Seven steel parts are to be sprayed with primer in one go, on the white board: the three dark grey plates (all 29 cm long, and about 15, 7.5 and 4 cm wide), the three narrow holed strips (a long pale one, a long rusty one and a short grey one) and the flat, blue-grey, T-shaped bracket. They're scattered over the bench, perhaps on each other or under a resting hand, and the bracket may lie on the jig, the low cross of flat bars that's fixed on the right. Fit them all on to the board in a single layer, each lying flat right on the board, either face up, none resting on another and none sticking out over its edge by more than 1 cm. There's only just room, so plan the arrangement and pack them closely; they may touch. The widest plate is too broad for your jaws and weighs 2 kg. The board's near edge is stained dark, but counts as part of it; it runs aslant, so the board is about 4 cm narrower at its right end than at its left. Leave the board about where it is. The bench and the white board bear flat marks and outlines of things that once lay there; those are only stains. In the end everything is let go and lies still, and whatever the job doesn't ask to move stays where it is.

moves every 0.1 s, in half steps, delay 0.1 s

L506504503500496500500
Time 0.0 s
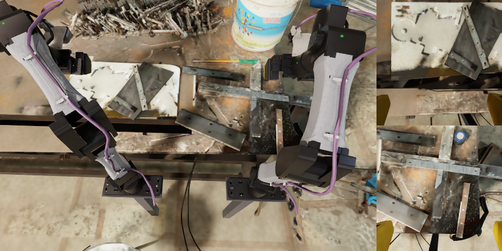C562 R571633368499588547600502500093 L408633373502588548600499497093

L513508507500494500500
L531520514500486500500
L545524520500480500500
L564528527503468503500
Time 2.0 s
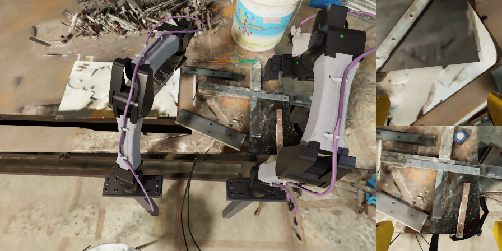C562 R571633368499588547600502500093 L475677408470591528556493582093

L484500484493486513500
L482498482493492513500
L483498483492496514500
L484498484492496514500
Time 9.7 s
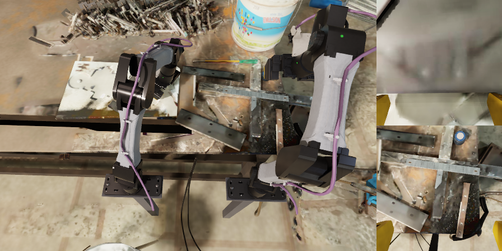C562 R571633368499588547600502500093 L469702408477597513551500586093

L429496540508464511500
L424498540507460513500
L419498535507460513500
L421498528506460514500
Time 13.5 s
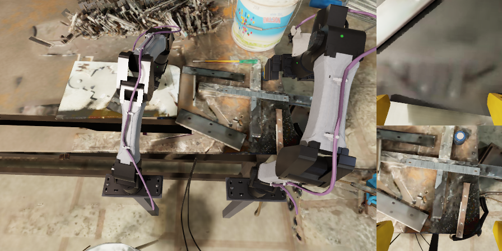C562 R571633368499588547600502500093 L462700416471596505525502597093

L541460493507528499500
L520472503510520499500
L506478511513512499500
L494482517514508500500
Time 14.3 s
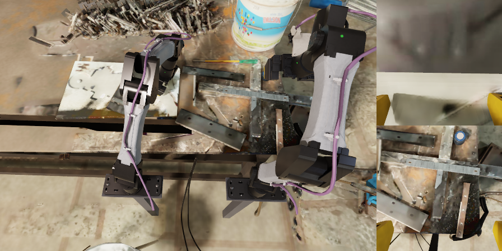C562 R571633368499588547600502500093 L468704414474596508535501594093

L489498514507506501500
L489498511506504503500
L487498510504504501500
L486496509504504501500
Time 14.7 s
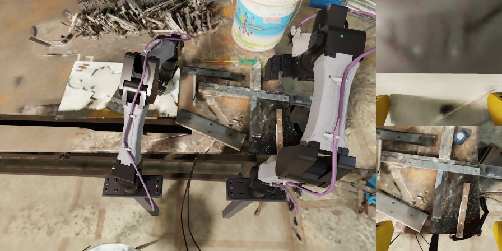C562 R571633368499588547600502500093 L468704414474596510535500594093

L486498509503504503500
L487498507503506503500
L490496507503506503500
L489496508504504501500
L489498508503504503500
L483496509503504503500
L479496510504504504500
L472494511503506506500
L462494510504504507500
L448492510503502511500
L435490511503500514500
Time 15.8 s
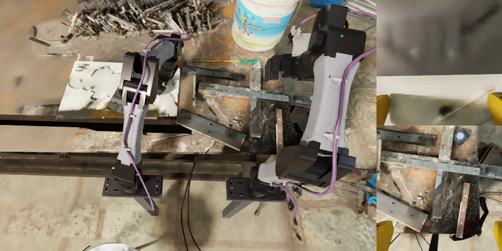C562 R571633368499588547600502500093 L468704415474596511538500593093

L422488510503494517500
L417486510504492521500
L418484509503488523500
L418484509503486525500
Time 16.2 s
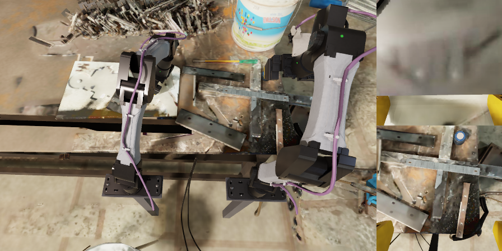C562 R571633368499588547600502500093 L464704416473596511537500593093

L410484514503482525500
L401484517503476525500
L393484520501472524500
L388484519500470525500
L388484516500470525500
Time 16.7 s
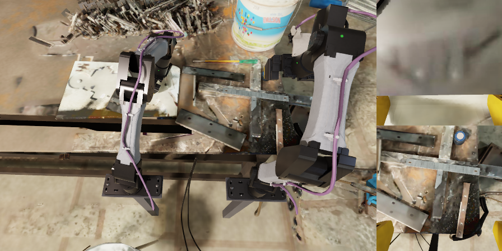C562 R571633368499588547600502500093 L460704418473596509531500595093

L391484513500470525500
L394484507499470527500
L395484506497470525500
L402484502499474524500
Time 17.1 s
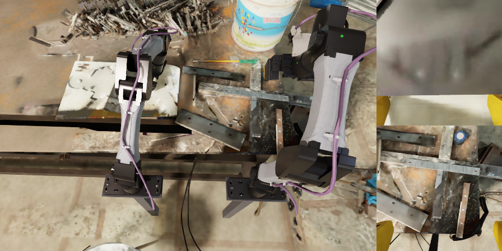C562 R571633368499588547600502500093 L456704421472596507523500597093

L411486499499476524500
L431488496499482521500
L449490497499484518500
L465492499500486514500
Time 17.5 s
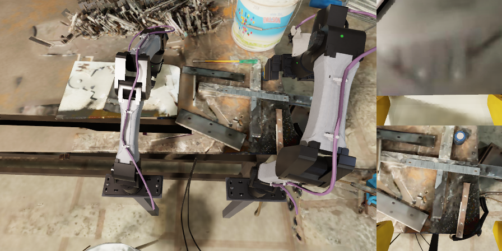C562 R571633368499588547600502500093 L454704421472596506520500598093

L480494503501488510500
L486496503500490508500
L489496503501490507500
L489496503501492507500
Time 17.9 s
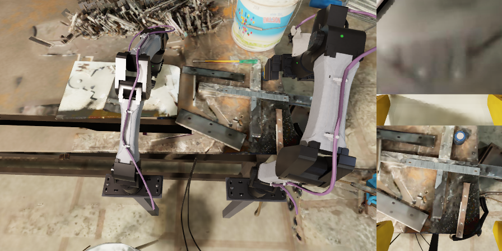C562 R571633368499588547600502500093 L454704421472596505518500598093

L486496503501492507500
L483496503501492507500
L483496503501492507500
L483496503501492507500
L483496503501492507500
L486496503501494507500
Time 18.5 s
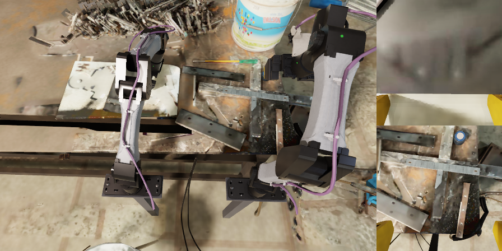C562 R571633368499588547600502500093 L454704421471596505517500599093

L487496501501496507500
L487496501501496507500
L487496501500498506500
L487496501
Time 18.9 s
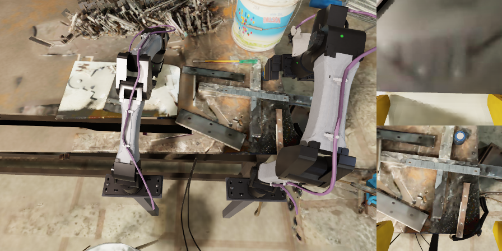C562 R571633368499588547600502500093 L454704421471595505516500599093

L487496501
L487498501
L487498501
L499480496499500501500
L508462492499502499500
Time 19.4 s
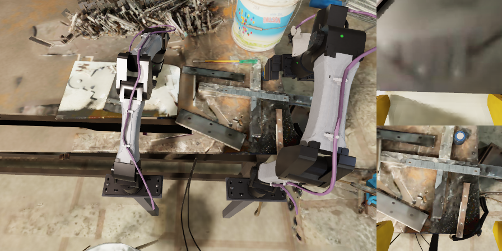C562 R571633368499588547600502500093 L454704422470595504515500599093

L510436490
L508412492
L508398492
L513398484497506494500
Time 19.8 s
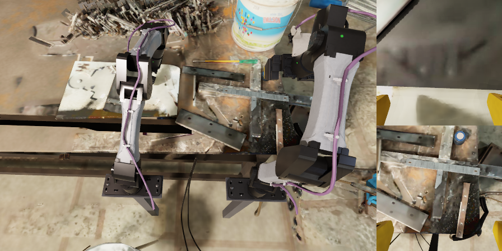C562 R571633368499588547600502500093 L453694424467594508514497599093

L508426472490514496494
L503454466487522499494
L490476465487534501493
L482476470493544501500
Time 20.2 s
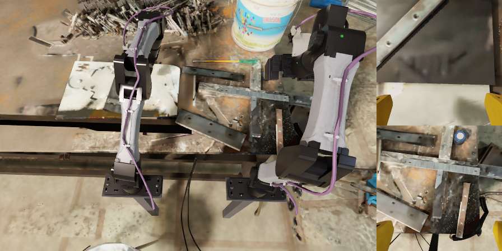C562 R571633368499588547600502500093 L450688422464593505517501598086

L470460482504558504492
L463436503521570504494
L459422513530580504490
L458422520533588507493
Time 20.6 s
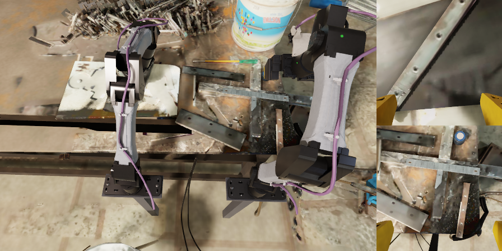C562 R571633368499588547600502500093 L439689414460591508539510592076

L465428527534586506492
L472436531533584507495
L484440535533576504494
L499442538531570500500
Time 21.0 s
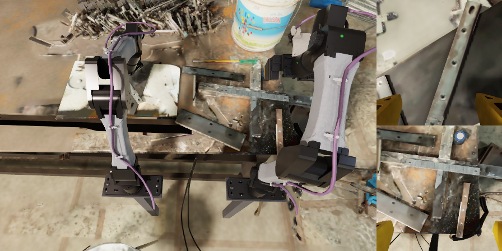C562 R571633368499588547600502500093 L427685410458588524564510576067

L516444538530560496500
L527446538527552493500
L538450535524542490500
L541454532524534487500
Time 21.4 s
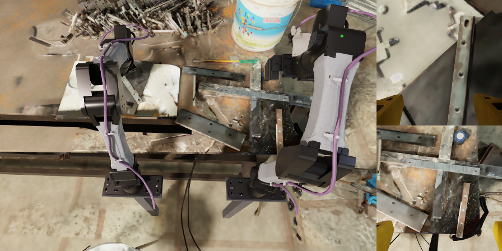C562 R571633368499588547600502500093 L423684412460586533575510565066

L542456528523528486500
L542456525521524487500
L542454523521522487500
L542454523521520487500
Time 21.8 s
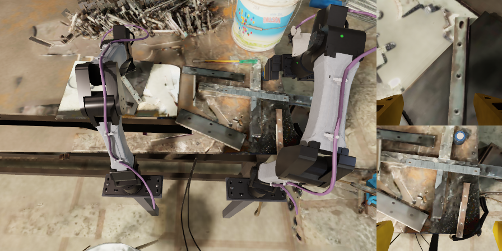C562 R571633368499588547600502500093 L424684412462585535578509563066

L540456523521518487500
L531466520517514489500
L527484516510512490500
L521502507503508492500
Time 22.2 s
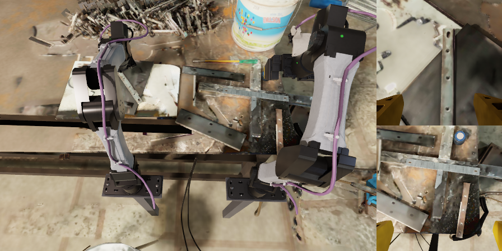C562 R571633368499588547600502500093 L426677415467583545581501558066

L516510501499504496500
L507508499
L501504499
hold
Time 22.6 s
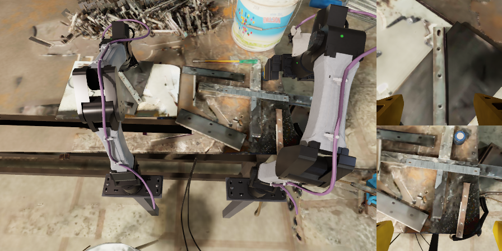C562 R571633368499588547600502500093 L428678415470584546583499556066

L496502499
L496502499
L497502500
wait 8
L499510499499500499500
L499518499496500499500
L500542500492500494500
L501566499486502492500
L503590500482502487500
L508600500482504484500
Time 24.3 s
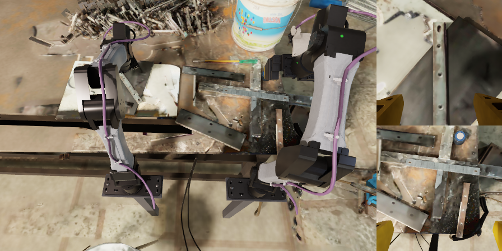C562 R571633368499588547600502500093 L429684415471586541583501556066

L506590500486504486500
L504578501493504487500
L504564499496502490500
L504558496497502492500
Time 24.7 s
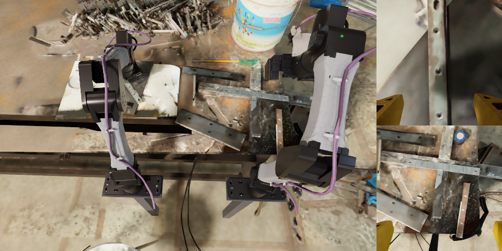C562 R571633368499588547600502500093 L429694415474590536583502555066

L506552492494502492500
L504550487494502492500
L504544487493502493500
L503540486493502493500
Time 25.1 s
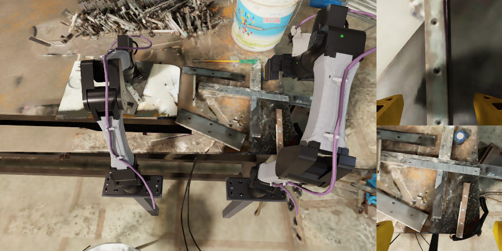C562 R571633368499588547600502500093 L430698414475590535583502555066

L503534489493502493500
L503530489496502493500
L503528489496502493500
L501528490496502493500
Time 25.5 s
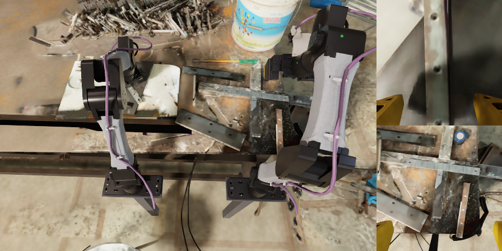C562 R571633368499588547600502500093 L430699414475591534583502555066

L503524492496502493500
L503524492496502493500
L501522493496502496500
L503518494
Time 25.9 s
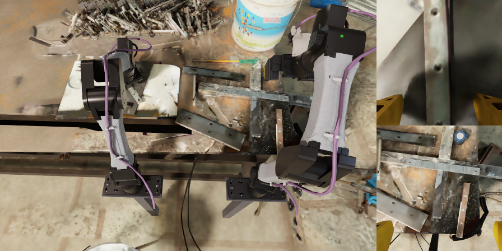C562 R571633368499588547600502500093 L430701414477591534583500555066

L501516493
L503516492
L503516492
L501516490
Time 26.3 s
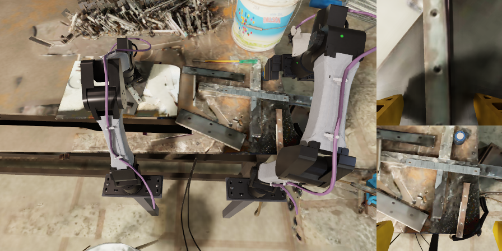C562 R571633368499588547600502500093 L430701414477591535584500555066

L501514490494500500460
L501514490494500500460
L503514489493502499460
L504514487493502499473
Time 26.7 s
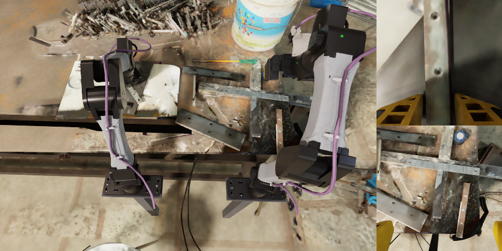C562 R571633368499588547600502500093 L429701415477590536583500555026

L504514487493502499476
L504514487493502499476
L504514487493502499476
L501506493496500499490
L500496500500500500490
L497474506503500500490
L494452511507500501490
L497432508
L499412504504500501490
L500404503
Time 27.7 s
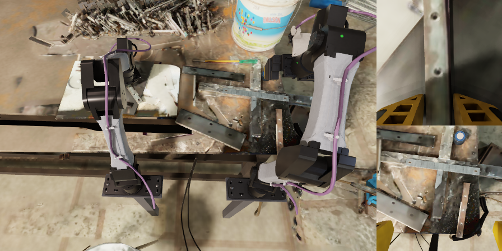C562 R571633368499588547600502500093 L429700414477591534583501555025

L501400501506500500490
L500406506510500501490
L499408513513500501490
L497410517517500503490
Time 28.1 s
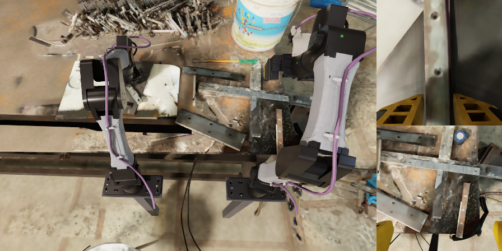C562 R571633368499588547600502500093 L430699412478593530584502555025

L499412518517500503490
L497412520517500503490
L497412520518500501490
L497418520520500503490
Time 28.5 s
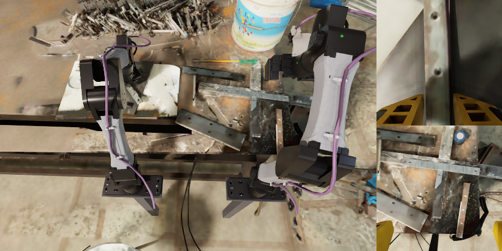C562 R571633368499588547600502500093 L430697411479594528584503555025

L494428523521500504490
L494452520516500504490
L494478514508500503490
L496500507
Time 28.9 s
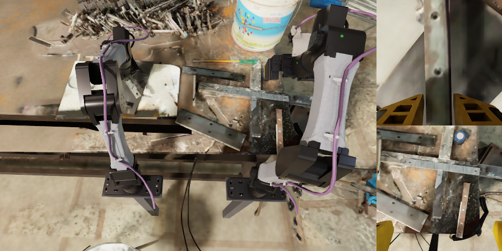C562 R571633368499588547600502500093 L430687414478591536584498555025

L497506503
L497506503
L497506503
L497506503
L497506503
L497506503
L497506503
L497506503
L497506503
L499506501
L497506500
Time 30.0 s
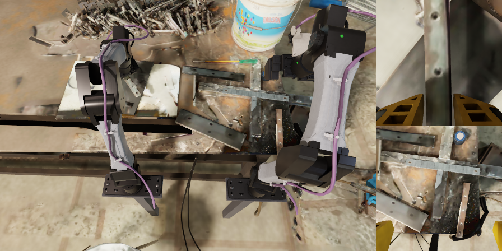C562 R571633368499588547600502500093 L430687414478590537584498554025

L499508499
L499508499
L500508497
L508508497497502500490
L516506496497506500490
L537504494497514500490
L555502490497522500490
